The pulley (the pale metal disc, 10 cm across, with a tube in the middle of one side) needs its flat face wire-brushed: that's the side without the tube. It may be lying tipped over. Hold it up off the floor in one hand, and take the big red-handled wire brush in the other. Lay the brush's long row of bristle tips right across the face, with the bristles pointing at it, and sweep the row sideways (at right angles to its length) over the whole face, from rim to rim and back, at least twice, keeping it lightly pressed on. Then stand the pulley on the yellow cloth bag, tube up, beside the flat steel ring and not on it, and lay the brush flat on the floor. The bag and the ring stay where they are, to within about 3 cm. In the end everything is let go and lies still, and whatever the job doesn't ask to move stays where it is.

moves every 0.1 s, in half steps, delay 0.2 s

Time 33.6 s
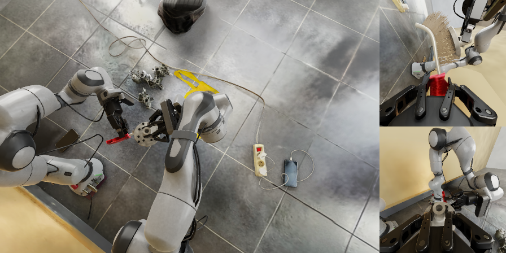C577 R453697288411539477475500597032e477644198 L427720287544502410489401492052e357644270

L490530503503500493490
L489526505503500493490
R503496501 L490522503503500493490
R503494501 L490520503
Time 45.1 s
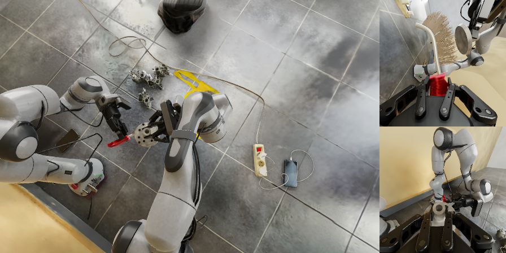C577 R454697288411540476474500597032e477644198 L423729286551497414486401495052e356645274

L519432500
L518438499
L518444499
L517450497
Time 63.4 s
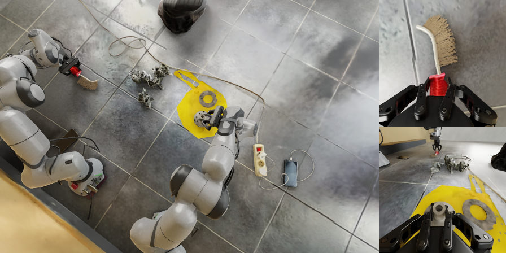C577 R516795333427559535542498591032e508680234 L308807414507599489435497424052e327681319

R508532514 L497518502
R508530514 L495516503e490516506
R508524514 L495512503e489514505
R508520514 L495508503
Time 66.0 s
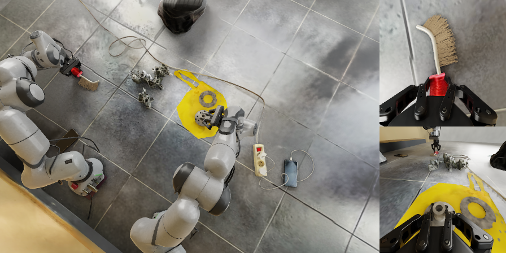C577 R518799335427559536542496591032e510685236 L307810414507599490434497425052e326683319

R496506493
R496506493498498501530 L501500497497500499524
R496506493498498501530 L501500497497500499524
R496506493498498501530 L501500497497500499524
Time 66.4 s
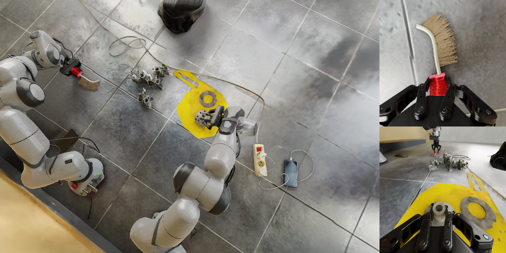C577 R518799335427558536542497591032e511685236 L307810414507599490435497424052e326683320

R497506495498498501522 L502500496497500499517
R499504494499498498513 L503498493497500499507
R499504494 L503498493
R499504494 L503496493
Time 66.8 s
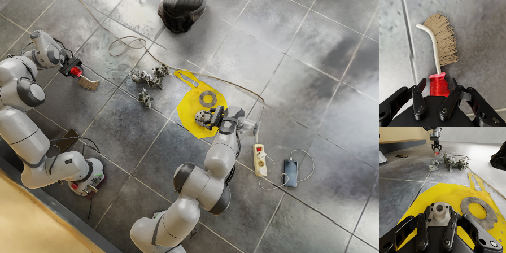C577 R517799335427558536542497591061e511685236 L307811415507599490435497424076e326684320

R499504494 L503496493
R499504494 L503496493
R499504494 L502496492
R499504494 L501496495
R499504494 L501496495
R499504494 L501496497
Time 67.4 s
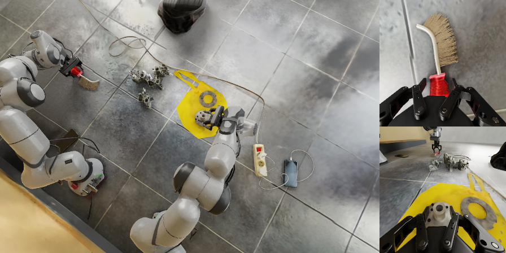C577 R518799335427558536542497591061e511685236 L307811414507599489435496424075e326684320

R509478488 L499472498
R520454483 L499448498
R538414474 L498410501
R552378466 L497378499
R559356462 L496356498
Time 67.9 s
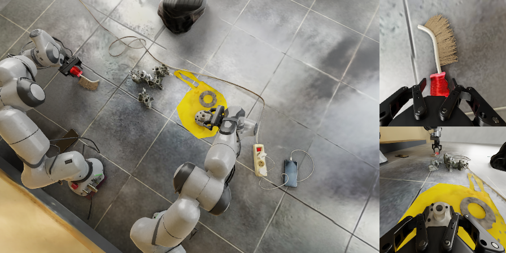C577 R519797335427558536541496591061e511683234 L307807416507599489435496424075e326682319

R558348460494502501500 L497348495
R538390466493502500500 L501388490
R518436475493502500500 L504434488
R501476483491502501500 L509476488
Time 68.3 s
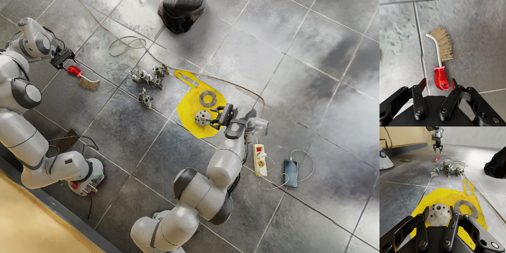C577 R528776332427557537541494591061e511677230 L305787417506599489435496424075e327677316

R492498486491500501500 L511498487
R492504486491500501500 L512502488
R493502488491500501500 L510502489
R494500490493502500500 L510502489
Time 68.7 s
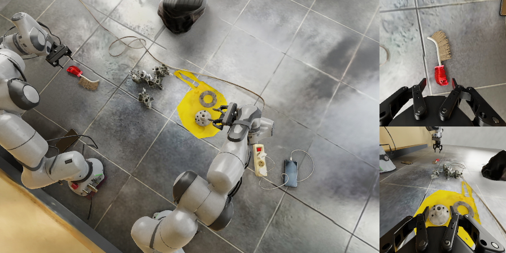C577 R529773331427557536541494591061e511675227 L305784417506599489435495424075e328674314

R494500490493502500500 L510502489
R494500490493502500500 L510502489
R497500490493502500500 L510502489
R497500490493502500500 L510502489
R497498490493502500500 L509498492
R496498493493500500500 L507496496
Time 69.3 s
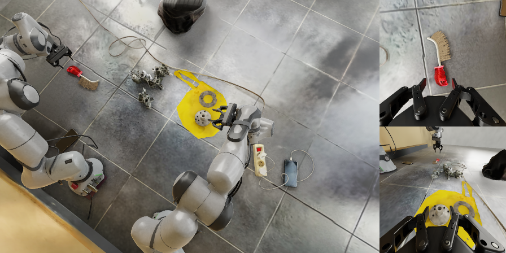C577 R529774330426557536541495591061e511675227 L305784416506599488435495424075e328674314

R496498493 L505494497
R496498493 L505494497
R496496493 L505494497
R497496495 L505494497
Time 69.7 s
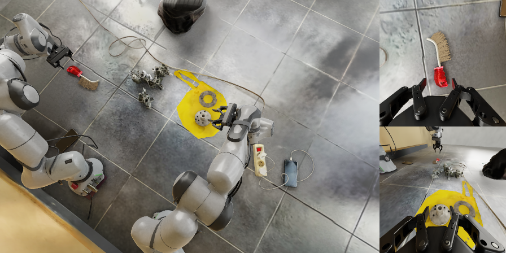C577 R529774330426558536541496591061e511675227 L306785416506599488435495424075e328674314

R497496495 L505494497
R500496496 L505494497
R500496496 L503494498
R500496496 L503492498
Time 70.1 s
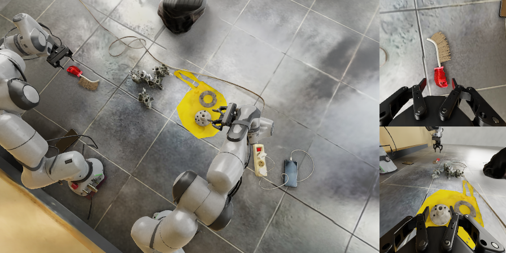C577 R528774330426558535541496591061e511675228 L306785416507599488435495424075e328674314

R500494496 L502494499
R500494496 L500494500
R500494496
R501494497
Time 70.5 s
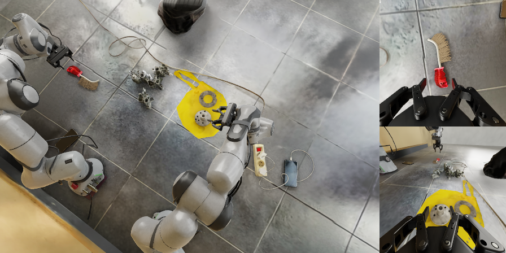C577 R528774330426558535541497591061e511674228 L306784416507599488435496424075e328674314

R501494497
R501494497
R501494497
R499494498
R499494498
R499496498
hold
